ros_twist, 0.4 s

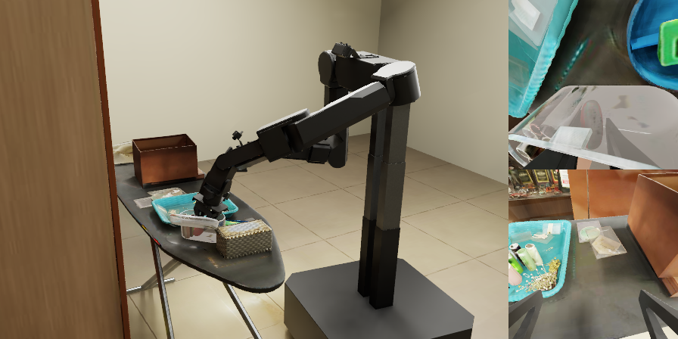R 449 -239 107, 93 -2 -36, -3 -100 -2, 99. L 632 103 39, 29 -17 -94, -61 72 -32, 26. Camera 1033 1686 823, -32 -88 -34, -94 34 0

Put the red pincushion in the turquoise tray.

right_twist: {linear: {x: 0.000, y: 0.000, z: 0.000}, angular: {x: 0.00, y: 0.00, z: 0.00}}
right_gripper: {position: 0.099}
left_twist: {linear: {x: 0.004, y: 0.002, z: -0.009}, angular: {x: 0.07, y: 0.08, z: 0.06}}
left_gripper: {position: 0.026}
